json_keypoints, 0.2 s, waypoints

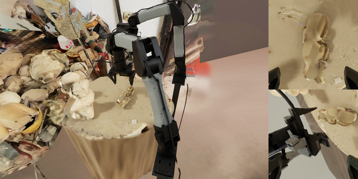R 302 -118 201, -10 88 -46, -34 -46 -82, 92. L 285 30 111, -10 -1 -99, -99 1 10, 92. Camera 14 753 662, 22 -76 -61, -96 -28 1
{"right": {"points": [314.8, -224.2, 256.1, 321.7, -92.3, 247.0, 283.3, -143.9, 155.7]}, "left": {"points": [296.8, 30.9, 230.8, 229.3, 30.1, 117.0, 340.3, 29.6, 105.8]}}

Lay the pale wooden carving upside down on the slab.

{"right": {"points": [314.8, -224.1, 256.1, 321.7, -92.2, 247.2, 283.3, -144.0, 155.5]}, "left": {"points": [292.3, 36.4, 236.5, 219.9, 40.6, 125.7, 330.7, 40.6, 109.8]}}
